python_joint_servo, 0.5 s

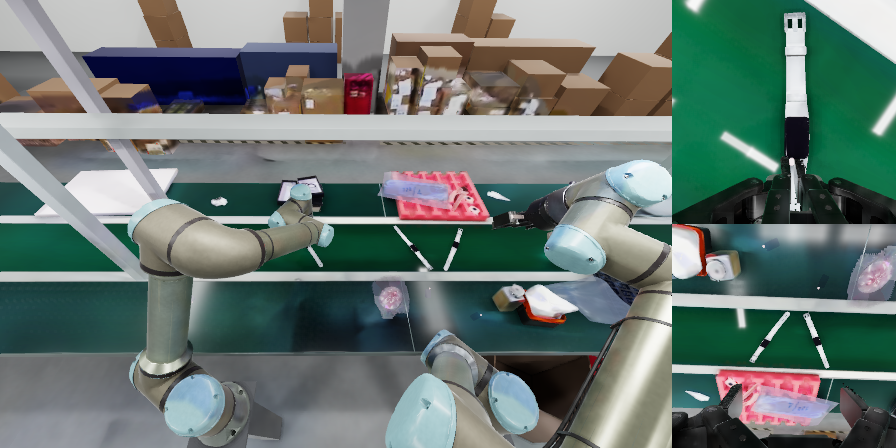R joints 45 -127 111 -96 -71 -42, 374 -436 420, 48 -1 -88, -1 100 -2, 88. L joints 59 -58 96 -128 -90 -242, 609 167 24, 0 -1 -100, 54 -84 1, 6. Camera -83 50 940, 66 -1 -75, -1 -100 1
right.servo_j([0.786, -2.222, 1.935, -1.679, -1.236, -0.725])
right.gripper.move(0.088)
left.servo_j([1.038, -1.020, 1.674, -2.225, -1.577, -4.232])
left.gripper.move(0.006)

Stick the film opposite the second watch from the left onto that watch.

left.servo_j([1.038, -1.016, 1.675, -2.231, -1.577, -4.232])
left.gripper.move(0.021)
